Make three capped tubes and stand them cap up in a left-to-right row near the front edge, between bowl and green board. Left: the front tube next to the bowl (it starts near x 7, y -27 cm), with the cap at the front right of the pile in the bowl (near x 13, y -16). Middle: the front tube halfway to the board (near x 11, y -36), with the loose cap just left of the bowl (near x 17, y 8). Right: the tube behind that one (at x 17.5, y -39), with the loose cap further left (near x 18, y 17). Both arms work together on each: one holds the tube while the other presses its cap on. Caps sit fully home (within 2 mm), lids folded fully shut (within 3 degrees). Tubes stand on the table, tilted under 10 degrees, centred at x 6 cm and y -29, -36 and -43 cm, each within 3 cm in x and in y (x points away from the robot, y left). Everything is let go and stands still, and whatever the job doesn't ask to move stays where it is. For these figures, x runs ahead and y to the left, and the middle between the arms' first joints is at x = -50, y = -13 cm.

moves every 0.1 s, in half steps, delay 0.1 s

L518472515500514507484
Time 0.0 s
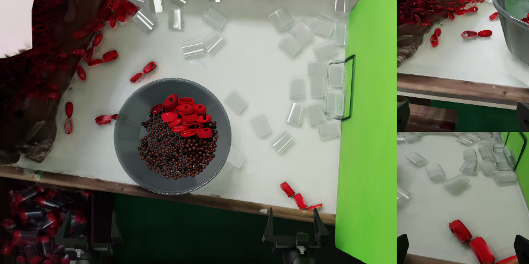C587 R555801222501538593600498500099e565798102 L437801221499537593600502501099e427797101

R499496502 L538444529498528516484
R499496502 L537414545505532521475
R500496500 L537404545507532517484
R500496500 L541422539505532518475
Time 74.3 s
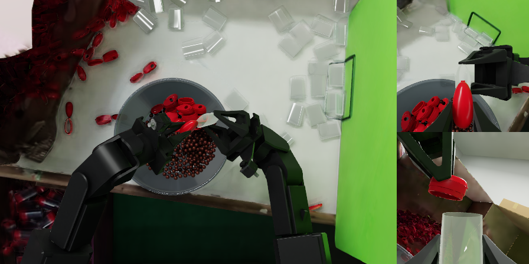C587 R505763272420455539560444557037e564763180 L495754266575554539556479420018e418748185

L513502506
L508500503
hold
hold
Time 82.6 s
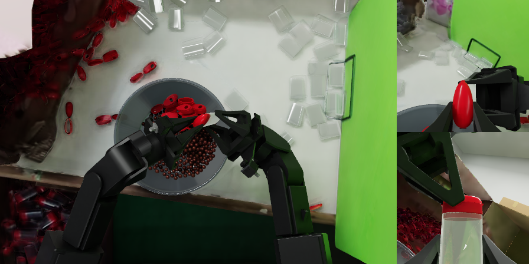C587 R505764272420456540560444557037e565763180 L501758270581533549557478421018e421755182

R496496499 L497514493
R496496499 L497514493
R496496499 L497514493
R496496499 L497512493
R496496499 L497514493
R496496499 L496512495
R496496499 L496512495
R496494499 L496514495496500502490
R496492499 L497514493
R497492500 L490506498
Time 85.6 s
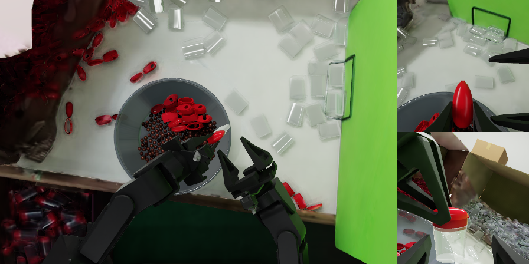C587 R516767258445481581579458544057e567789147 L509766262567551553554514417018e422755182

R522520479481520499500 L519470484518504510490
R521522481484516498500 L516470487514504508490
R519528487487508498500 L513468492510504502490
R521528491487510498500 L512470494510504502490
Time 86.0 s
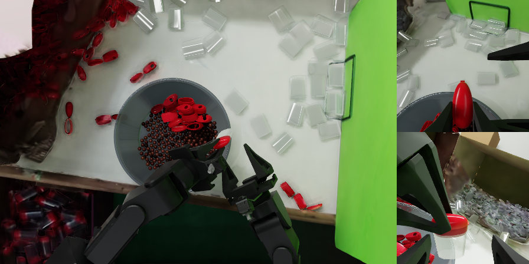C587 R517766255454489588584462540057e562792142 L512767259564554556551525418018e423755183

R525532493482514497500 L510472492511502505490
R519530487484512498500 L514470490513504506490
R519532487482512497500 L518466488514504505490
R521532491487510498500 L512466494510504500490
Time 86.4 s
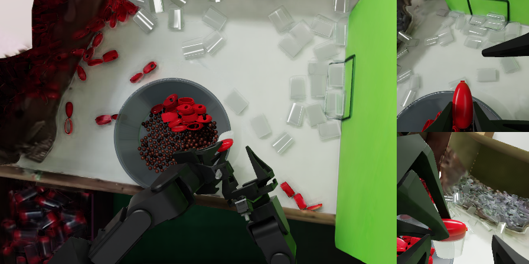C587 R519766254460497591586465537057e560793141 L513768258560556557548532418018e424755183

R517526493493504500500 L510462497508504496490
R513530495494502498500 L506468499505502496490
R515530496494502498500 L506466499506502495490
R513530495492502497500 L506466499506502495490
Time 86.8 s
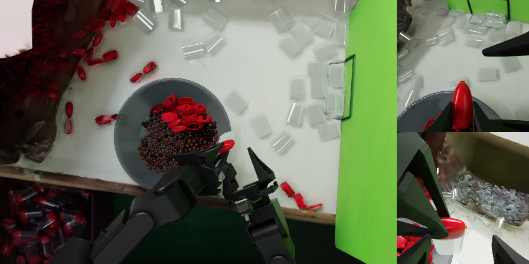C587 R519766254461498592587466535057e559794140 L514768257559556558548533419018e424755183

R515530496492504497500 L506468499505502496490
R515530496494504498500 L506468499505502496490
R513530495494502498500 L506466499506502495490
R513532495492502497500 L507466497506504495490
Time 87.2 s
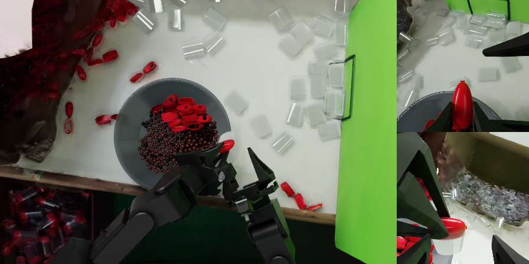C587 R519766254462498592587466535057e559794140 L514768257559556558548533419018e424755183

R515532496492502497500 L506468499505504496490
R515530496492502497500 L504470498507502497490
R515532496492502497500 L503470500507502497490
R515532496492502497500 L504468498505502496490
R515532496492502497500 L504468498505502496490
R515530496492502497500 L506468499506502495490
R515532496492502497500 L506468499506502495490
R515530496494502498500 L504470498505502496490
R515530496492504497500 L506468499505502496490
R515532496492504497500 L506468499506502495490
R515530496495502497500 L506468499506502495490
R515532496492502497500 L504470498505502496490
R515534496492502497500 L504468498505502496490
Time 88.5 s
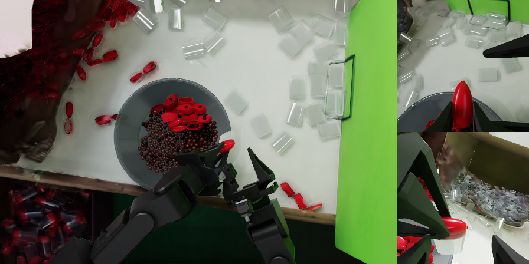C587 R519766254462497592587466535057e558794140 L514768257559556558548534419018e424755183

R515532496492502497500 L504470498505504496490
R515534496492502497500 L506468499506504495490
R515532496492502497500 L503470500505502496490
R519536494493504495500 L503472500505502496490
R522538489492502494500 L503472500505502496490
R522540486492502494500 L504472498505502496490
R525538486493502495500 L503470500505502496490
R525538488493504495500 L503470500505502496490
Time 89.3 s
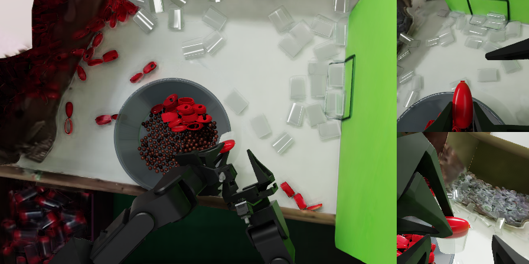C587 R519766253461497592587466536057e559794139 L514768257560556558548534419018e424755183

R525536493493504495500 L503470500505502496490
R521534495492504497500 L503470500505502496490
R521534495491504496500 L503470500505502496490
R521534495492504494500 L503470500505502496490
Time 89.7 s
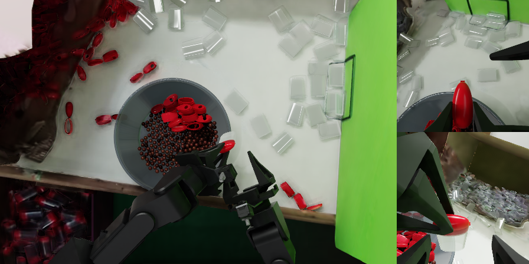C587 R519766252461497592587466536057e559794138 L514768257560556558547534419018e424755183

R521534495493502495500 L503470500506502495490
R521534495492502497500 L503470500506502495490
R522536496491504496500 L503470500505502496490
R522536496493504495500 L503468500505502496490
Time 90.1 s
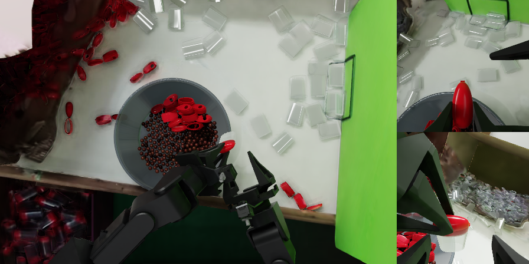C587 R519766252461497592587466536057e559794138 L514768257560556558547534419018e424755183

R522534496493504495500 L503470500505502496490
R522538496491504496500 L503470500505502496490
R522538496491504496500 L503470500505502496490
R522538496492504494500 L503470500505502496490
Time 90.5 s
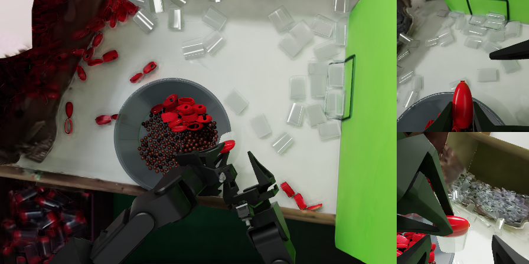C587 R519766252461496592587466536057e559794138 L514768257560556558547534419018e424755183

R521536495492504494500 L503470500505502496490
R521538495491504496500 L503470500506502495490
R521536495492502494500 L502470501506502495490
R521536495493502495500 L502470501505502496490
R522536496493504495500 L502470501505500496490
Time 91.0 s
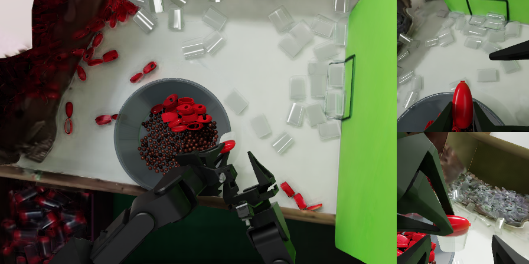C587 R519766252461497592587466536057e559794138 L514768257560556558547534419018e424755183

R522538496491504496500 L502470501505500496490
R522540496491504496500 L503470500505502496490
R522538496491504496500 L503468500505502496490
R521538495491504496500 L503470500505502496490
R521538495492504494500 L503470500506502495490
R521536495492502494500 L503470500506502495490
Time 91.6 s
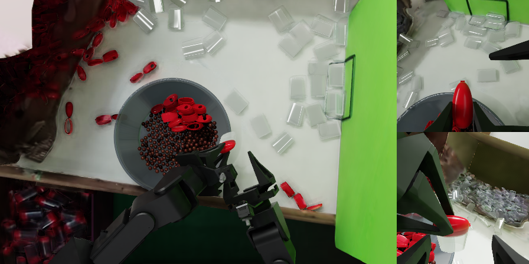C587 R519766252461497592587466536057e559794138 L514768257560555558547534419018e424755183

R521536495492502497500 L502470501505502496490
R522536496492504497500 L502468501505502496490
R522538496491504496500 L500470500505500496490
R522538496492504494500 L502470501505500496490
R522536496492504494500 L503470500505502496490
R521538495491504496500 L503470500505502496490
R521536495492504497500 L502470501506502495490
R521536495493504495500 L502470501506502495490
R521538495492504494500 L500472500
R520538497491502496500 L499470502
R520536497491502496500 L502470501
R517552500490504498500 L499470502
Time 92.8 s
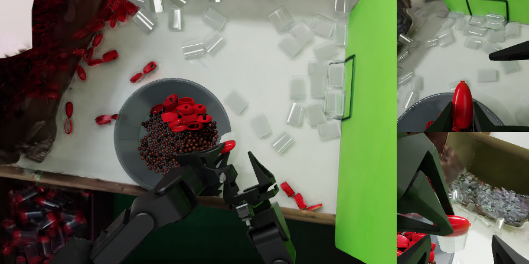C587 R519766252461497592587466536057e559794138 L514767257560555558547534419018e424755183

R518562503491504499500 L500472500
R515568503490504498500 L500470500
R508570503485502497500 L502470501
R500560503487500498500 L500470503505500496490
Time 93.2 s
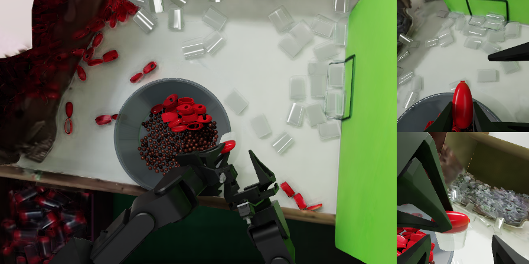C587 R520768253462496592588467535057e559794138 L514767257560555558547534419018e424755183

R498552503490500500500 L500470500
R499548504491500499500 L502470501505502496490
R501546506491500496500e516498502 L503468500505502496490
R502542511489502495500e518496505 L502470501505502496490
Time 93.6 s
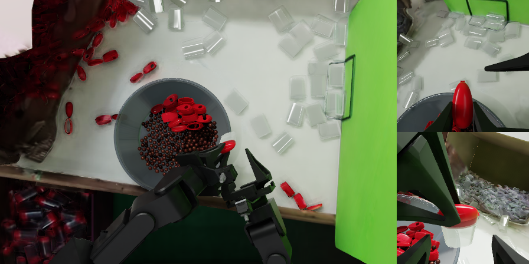C587 R518771254461496592588469536057e558794138 L514767257560555558547534419018e424755183

R502534514492500494500 L502470501506502495490
R512530511493500495500 L502470501505500496490
R514536505492502494500 L499472502
R514540500492502494500 L502470501506502495490
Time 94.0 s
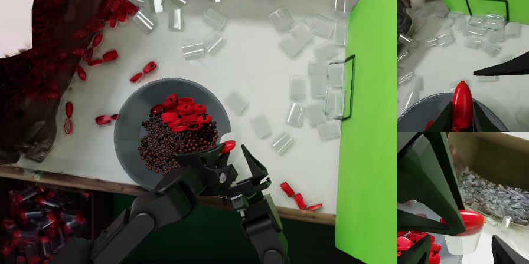C587 R516771256461496592588469536057e558794140 L514767257560555558547534419018e424755183

R513538499492502494500 L503470500505502496490
R513538499492502494500 L500470500
R513536499492500494500 L502470501505502496490
R513538499492500494500 L502470501506502495490
R514538500492502494500 L502470501506502495490
R514538500492502494500 L500472500
R513536499492502494500 L499470502
R514536500492502494500 L499470502
R513536499492502494500 L499472502
R513536499492502494500 L499472502
R513536499492500494500 L499472502
R513536499492500494500 L499472502
R514536500492502494500 L499472502
R514536500492502494500 L499476502
R514536500492502494500 L497482505
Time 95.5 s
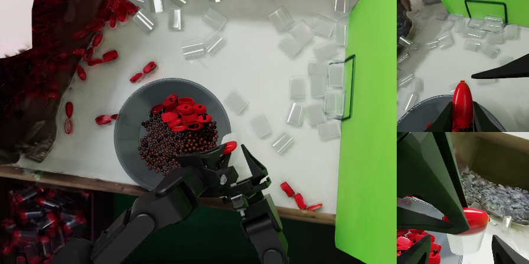C587 R516771256461496592588470536057e558794141 L515766256561554558547534418018e424755183

R514536500492502494500 L495488504
R513536499492502494500 L496494502
R513536499492502494500 L496496502
R513536499492500494500 L496498502
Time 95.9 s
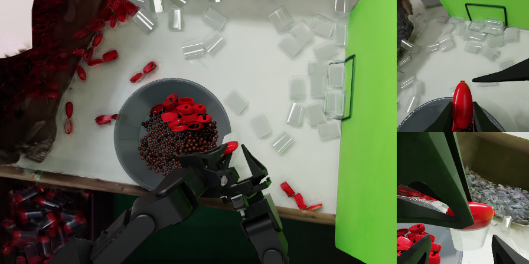C587 R516771256461496592588470536057e558794141 L515765256561554558546535419018e424754183

R513536499492500494500 L496498502
R514536500492502494500 L496498502
R514536500492502494500 L496498502
R514536500492502494500 L496498502
R524536504489504492500
R535538510486506488500
R533532509491506491500
R526528508493506493500
R519532511489506492500
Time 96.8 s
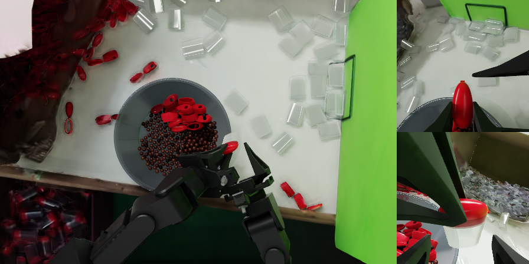C587 R518772257462499593588468536057e559793142 L515765256561553558546535419018e424754183

R512530514490504493500
R506526512493502495500
R503530510492500494500
R500532510492500494500
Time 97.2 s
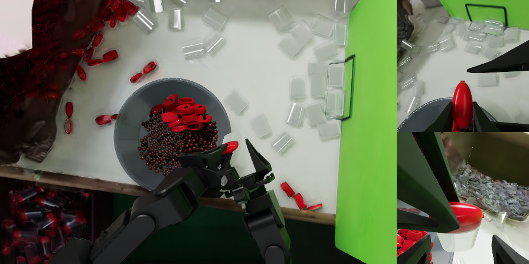C587 R518771259463501593588467535057e559792144 L515765257561553558546535419018e424754184

R502528511492502494500
R501530508491502496500
R504532505493502495500e518496503
R508536503493502495500e520498499
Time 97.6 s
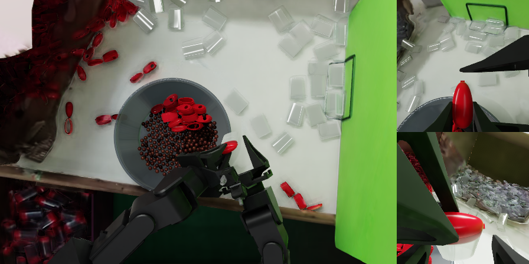C587 R517770261464501593588468534057e558792145 L515765257561554558546535419018e424754183

R510538500492498494500
R519536501492502494500
R520534502492502494500
R519534501492502494500
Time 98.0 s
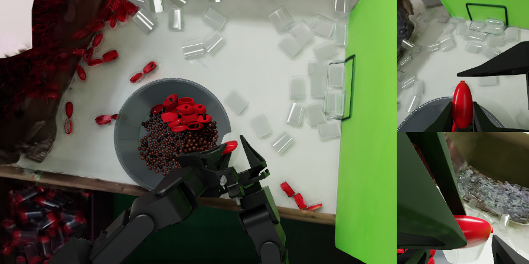C587 R516770261463501593588468535057e558791146 L515765257561553558546535419018e424754183

R519534501492502494500
R519534501492502494500
R519534501492502494500
R519532501493502495500
R519532501493502495500
R519534501492502494500
R519534501492502494500
R519534501492502494500
R519532501493502495500
R519532501493502495500
R519534501492502494500
R520534502492504494500
R519532501492502494500
R519534501493502495500
R519532501493502495500
R519534501492502494500
R519534501492504494500
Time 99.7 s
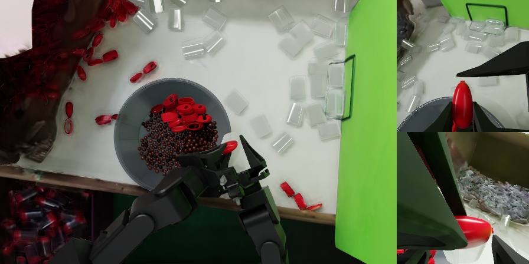C587 R515770261463501593588468536057e558791146 L515765257561553558546535419018e424754183

R520534502492504494500
R517532500493502495500
R517532500493502495500
R517534500492502494500
R524536500492502494477
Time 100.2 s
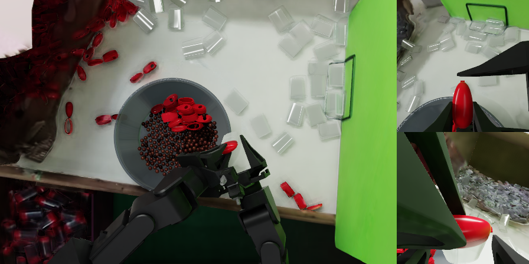C587 R516770261463501593588468535057e558791146 L515765257561553558546535419018e424754183

R532538500492504494477 L499502502499498502490
R532538500492504494489
R524538500492504494500
R524538500492504494500 L502500501500500500514
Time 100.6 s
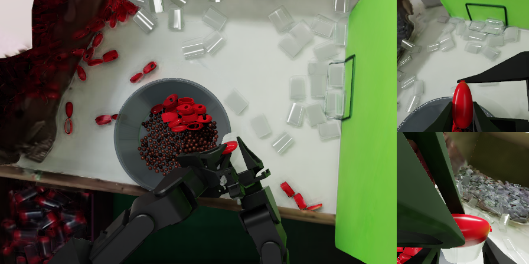C587 R516771261463501593588467536038e559791146 L515765257561554558546535419018e424754183

R524538500492504494500 L502500501500500500513
R524538500492504494506 L502500501500500500510
R523538499492502494500
R516530499493502495500
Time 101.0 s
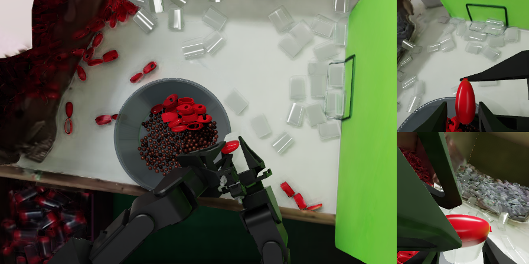C587 R517772261464502593588467535038e560791146 L515764257561553558546536419029e424754184

R508520499 L500504500
R505518496 L496502499
R505518496 L490502498498498499500
R505518496 L480492491
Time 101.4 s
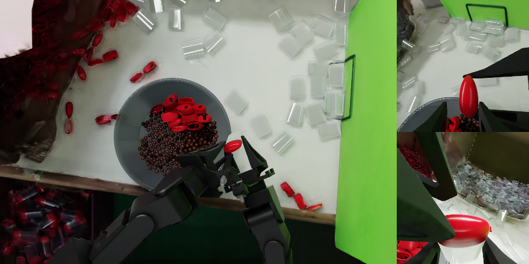C587 R518772261464503593587466535038e561791146 L515764257561553558546535419029e423754183

R505518496 L472484480
R505518496 L471478475
R505516496 L475482470
R522520486490512508500 L461486472495492487500
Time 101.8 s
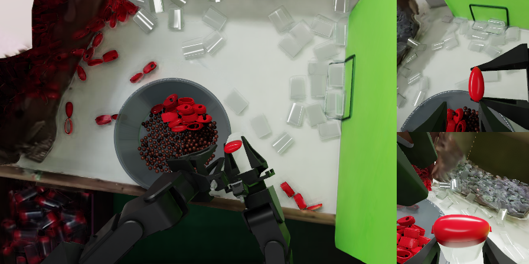C587 R519774261464504593587466535038e560791145 L510760254561553559547535419029e419754182

R536520477484524516500 L444484475490482476500
R537520468485528518500 L435492478488478475500
R525514468487524518500 L441492480488480475500
R527514472488524516500e480512469 L448492483487480474500
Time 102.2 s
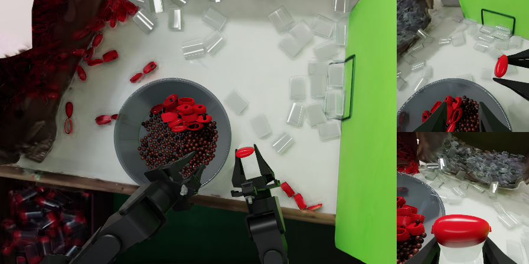C587 R526781257479515597594477524038e557794138 L499756251561548563563521425029e413760175

R530522475487524515500e488510472 L446494486488480475500
R516534474488520511500 L448500490488480475500
R507538476486520512500 L446504494487478476500
R498544479486518512500 L455508495486478475500
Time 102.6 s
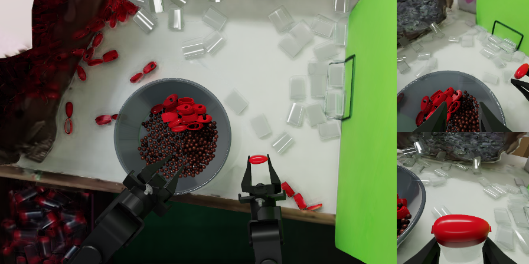C587 R533788252495524597599487508038e553797133 L488754250559542569576501435029e409767167

R505544482489518512500e486504485 L460508494486478475500e512540462
R502554484489518512500e497502490 L462512498486478475500e518540464
R482564485488510506500 L470512504486480471500
R473572486487510508500 L480518503486480471500
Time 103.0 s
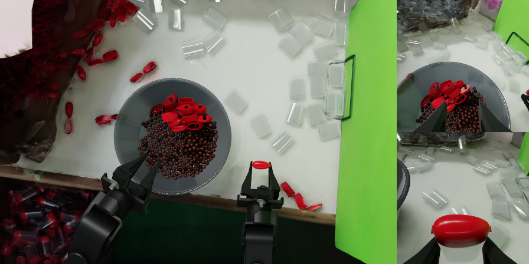C587 R536797249507531595600496494038e548797129 L476755251552540575585481451029e410773160

R475572487488512511500 L473524508484478474500
R479548492491506506500e502500504 L474526506482480473500
R493522495e527498510 L474522509482478473500
R496500502501496496500 L474526509484478474500
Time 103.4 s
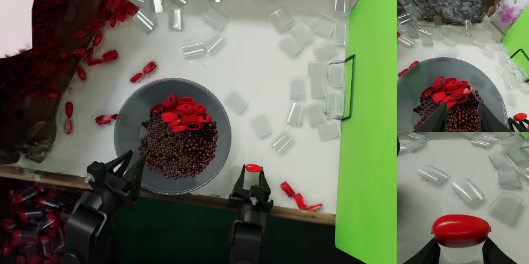C587 R532808247512538592599501486038e545798128 L468758254546539580587461469029e413778156

R495496504 L475528507484480474500
R490496503 L471534509480478473500
R490496503e524496512 L470534511480478473500
R490496503e528496515 L475532512482478473500
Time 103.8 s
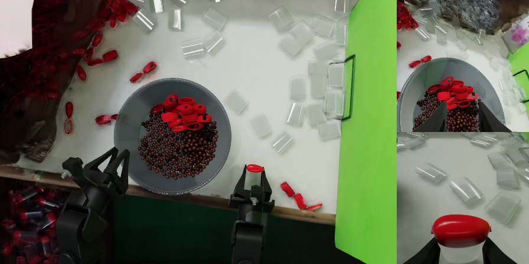C587 R533809246513538592599500486038e548798129 L460760256539539583582444488029e418781155

R494494505501494496500 L473536510482478473500
R495490507 L473536510481478472500
R493488507 L471534514480478473500
R491486509 L474530513482478473500
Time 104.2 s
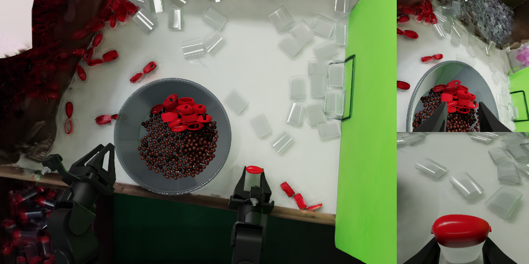C587 R533810246512539591599500487038e552797130 L451764258532542585570430508029e423783154

R493486507e520494517 L472530515482478473500
R493486507e522494518 L477526515482480473500
R495482511505498496500 L476526517484478474500
R493484510 L481534516484478474500
